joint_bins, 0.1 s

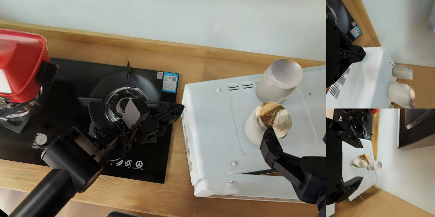R joints 7 -50 -25 -155 -124 60 -73, 371 -221 385, 79 14 -60, 16 -99 -1, 103. L joints 5 21 -22 -114 8 28 -18, 454 12 142, 66 -63 -40, -69 -72 0, 0. Camera 158 -10 890, 36 8 -93, 23 -97 0

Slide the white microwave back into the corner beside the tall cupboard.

128 128 128 128 128 128 128 255 127 128 127 128 128 128 127 0
